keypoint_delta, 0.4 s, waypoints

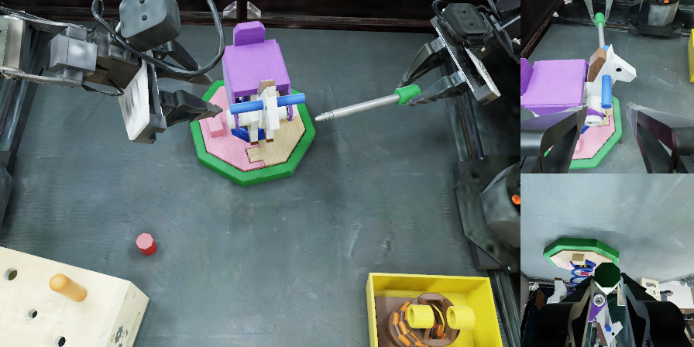R 263 564 422, -67 71 -18, 30 4 -95, 26. L -44 455 328, 80 56 20, 22 4 -98, 34. Camera 699, 4 90 44, 100 -5 0

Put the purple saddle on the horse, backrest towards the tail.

R490503494505498484487496532 L502506500499503496497503504
